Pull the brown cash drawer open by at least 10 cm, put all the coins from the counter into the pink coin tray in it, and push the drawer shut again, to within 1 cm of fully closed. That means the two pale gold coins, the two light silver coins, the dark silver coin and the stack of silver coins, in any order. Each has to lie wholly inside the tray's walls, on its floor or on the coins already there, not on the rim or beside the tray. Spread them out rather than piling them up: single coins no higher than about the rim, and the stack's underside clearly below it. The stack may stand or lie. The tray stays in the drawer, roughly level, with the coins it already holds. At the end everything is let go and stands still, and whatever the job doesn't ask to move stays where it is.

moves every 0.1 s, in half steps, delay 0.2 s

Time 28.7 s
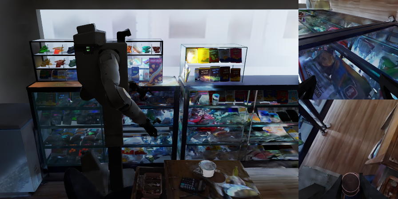C520 R512717635551581529538509408023e449605543 L503686770575566510435575492089e359663732

R482548435500526502500
R482548435498526502500
R480548437498526502500
R480550441500526502500
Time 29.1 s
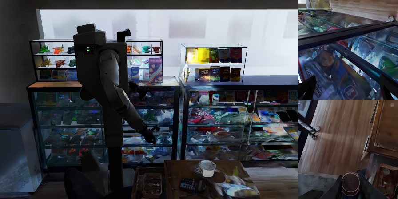C520 R510727621556581518519509402023e447606543 L503686770575566510435575492089e359663732

R482550441500526502500
R481554447499522504500
R480558449500522502500e483530508
R482558453502520502500e481534510
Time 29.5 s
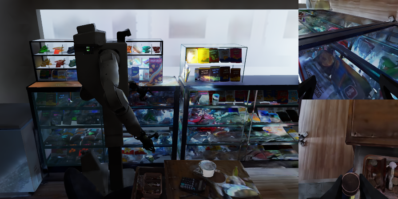C520 R508735610558581509503508400023e445608543 L503686770575566510435575492089e359663732

R475566460502514502500
R472564466499506504500
R477552477
R488536484
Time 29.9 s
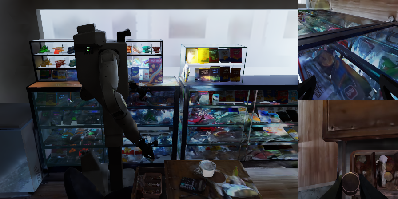C520 R505747600557582503494508400023e443613545 L503686770575566510435575492089e359663732

R491530489
R491524491
R491522493
R491520495
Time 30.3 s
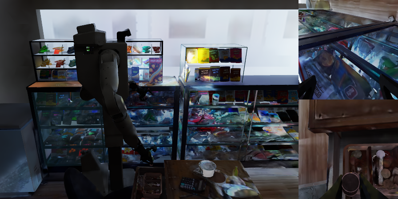C520 R505751598557582503494508400023e443616546 L503686770575566510435575492089e359663732

R492520497
R492518497
R492518497
R492514499
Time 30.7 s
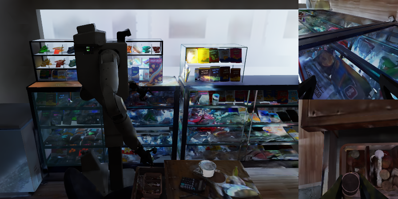C520 R505754597557582503494508400023e443617547 L503686770575566510435575492089e359663732

R492510501
R494506503
R494504503
R494504503
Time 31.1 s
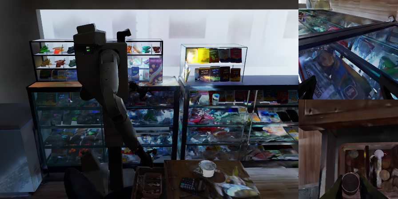C520 R505755596557582503494508401023e443618547 L503686770575566510435575492089e359663732

R494504501
R496504501
hold
hold
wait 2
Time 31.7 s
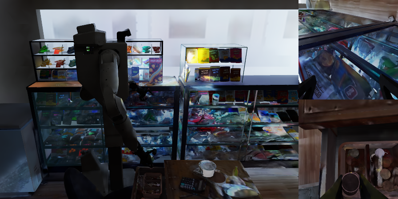C520 R504755596557582503494508401023e443620548 L503686770575566510435575492089e359663732

R512522498
R527544495
R533562496
R530562502
R532554502
R528540502
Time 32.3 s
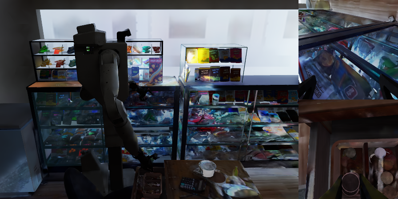C520 R507768595556583503494508401023e443627552 L503686770575566510435575492089e359663732

R520532501
R514528502
R510524501
R508520503
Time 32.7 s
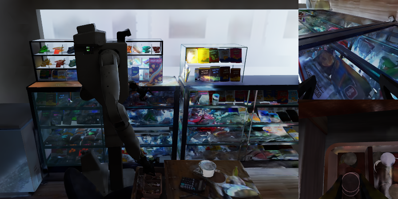C520 R510775594556583503494508401023e444634556 L503686770575566510435575492089e359663732

R508510503
R508508503
R506512503
R504516503e492518511
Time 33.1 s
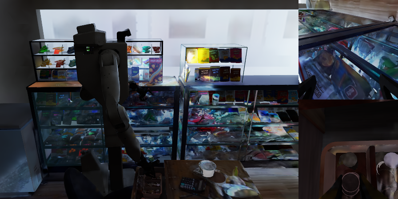C520 R510777594557582504494508401023e444636558 L503686770575566510435575492089e359663732

R502516502
R493518505
R485516504
R483516504499498504515
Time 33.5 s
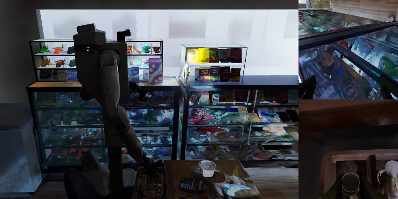C520 R516777594559580503493509401023e444638559 L503686770575566510435575492089e359663732

R483516504499498506515
R485512504499498504510
R496502501
hold
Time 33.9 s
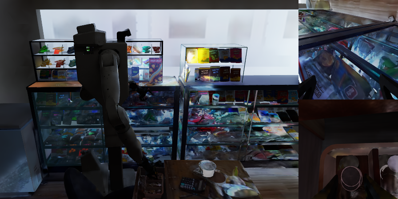C520 R513779595558582504494509401037e444639560 L503686770575566510435575492089e359663732

hold
R501484496
R501466494
R499452494
R500448488
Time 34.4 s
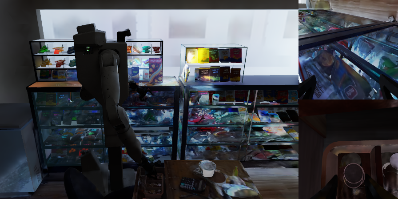C520 R513776596558582505495510401038e444636558 L503686770575566510435575492089e359663732

R497424492
R496404497
R498388518500494500500
R504386531498490500500
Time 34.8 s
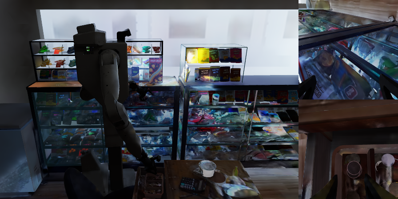C520 R511763597557582505495510401038e444627552 L503686770575566510435575492089e359663732

R508398562500482500500e495444473
R513410584500476498500e498464484
R513418599502474498500
R495430598499474504500
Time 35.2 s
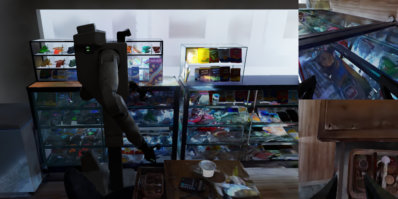C520 R515741610557581512507509401038e444615546 L503686770575566510435575492089e359663732

R508424596500474500500
R516420595500474498500
R518418597501474496500
R521418598501476496500
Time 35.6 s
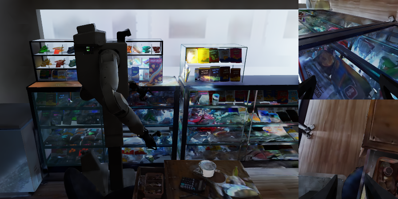C520 R512730627551583521523510403038e445613545 L503686770575566510435575492089e359663732

R519418599500476498500
R517418601500474498500
R516416607503474496500e514530516
R516418605503476496500e516538520
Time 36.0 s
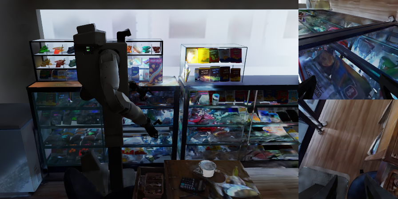C520 R515713648546583530542509410038e449615547 L503686770575566510435575492089e359663732

R511422604502478498500
R492434606502476502500
R502424609504476501500
R510416608502476498500
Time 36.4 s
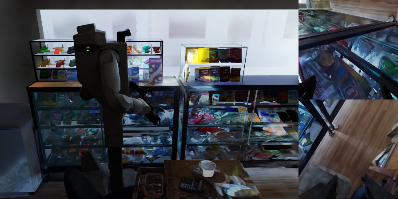C520 R516699667541583538557509418038e455622552 L503686770575566510435575492089e359663732

R512414608503476496500
R508416610504474497500
R500418611504474499500
R500418609503474496500
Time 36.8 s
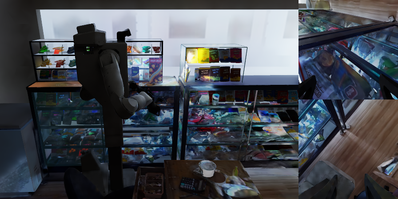C520 R516686685534583544569509428038e463630560 L503686770575566510435575492089e359663732

R497416613504472497500
R493418612504472497500
R489420612503470496500e604506584
R487420613502470498500e627474581
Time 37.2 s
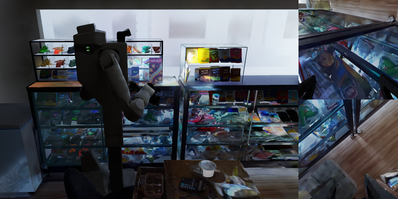C520 R515672705526583550581509442038e475638572 L503686770575566510435575492089e359663732

R483416615500468498500e648446588
R485402631501464496500e667426609
R478394648501460496500e679410628
R478410624501466496500e657406607
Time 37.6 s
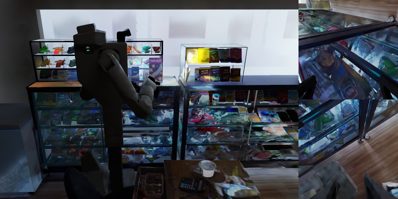C520 R512662720518582555588511454038e491636585 L503686770575566510435575492089e359663732

R475404632499466494500e655402625
R472410634499466494500e646402630
R470412635499466494500e635402637
R466418635499466496500e625402639
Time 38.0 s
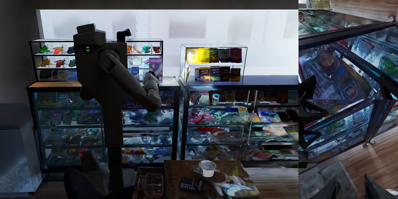C520 R510654733512582556593511465038e507629597 L503686770575566510435575492089e359663732

R460430632499466496500e609408637
R457444626499468496500e593414633
R454454617501470496500e576422625
R454470605501472496500e558436612
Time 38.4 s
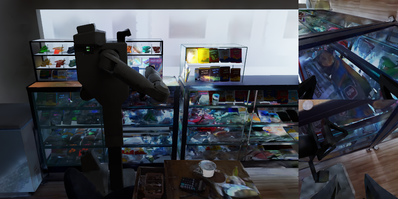C520 R504646750503582557597510480038e520618614 L503686770575566510435575492089e359663732

R458486589501478496500e540450598
R464498574501482496500
R473506571502486498500
R479514566500490500500e517464569
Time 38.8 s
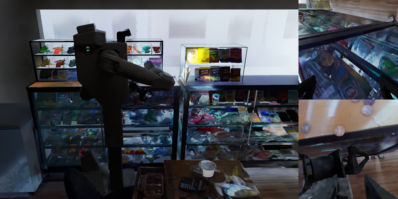C520 R497643766496582557599509494038e528610631 L503686770575566510435575492089e359663732

R483516556500492498500e520448563
R488506547501492496500
R500492542
R504500535e511458538
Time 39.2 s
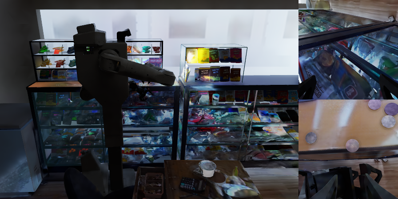C520 R492648775491583556599510500038e530605642 L503686770575566510435575492089e359663732

R501506526e512452532
R501502520
R503494521
R502500516
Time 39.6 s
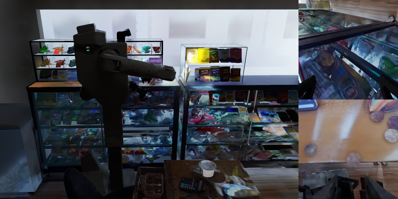C520 R493649781493582557600508500038e532600648 L503686770575566510435575492089e359663732

R500504516e504478519
R498504516e503476521
R498502512
R501498506
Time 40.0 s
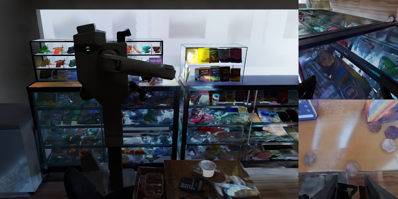C520 R493651784493582557600509500038e532598651 L503686770575566510435575492089e359663732

R502498502
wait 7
R499512506
R501524510
R499518510
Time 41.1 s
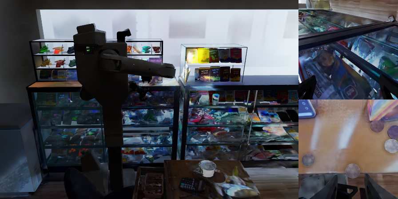C520 R493651785492582557600509500038e532597652 L503686770575566510435575492089e359663732

R497518508
R495524505
R497524506
R496516503
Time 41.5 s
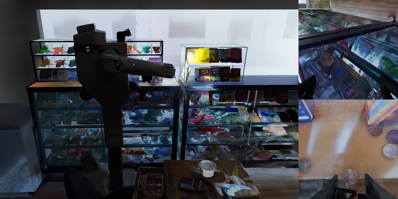C520 R494653787493582557600508500038e532598654 L503686770575566510435575492089e359663732

R496510503
R498510502
R498514500
R496516499
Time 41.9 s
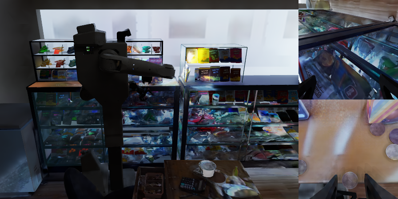C520 R494655788493582557600508500038e532599655 L503686770575566510435575492089e359663732

R496514499
R496514499e494522499
R496512499e494522499
R496512499
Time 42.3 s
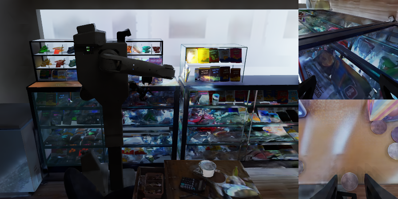C520 R494657788493582557600508500038e531600655 L503686770575566510435575492089e359663732

R498508498
R500506498
R500506498
R500504500
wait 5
R500502498500502500495
R500502498500502500495
R496502499500500502492
